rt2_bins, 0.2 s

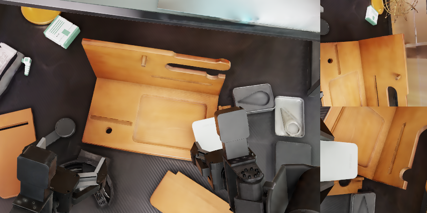R 328 -22 61, 55 24 -80, 39 -92 -1, 64. L 267 231 123, 83 -11 -55, -15 -99 -2, 107. Camera 141 56 834, 30 5 -95, 17 -99 0

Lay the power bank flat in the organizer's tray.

0 131 136 128 127 127 157 143 128 128 128 128 128 128 0
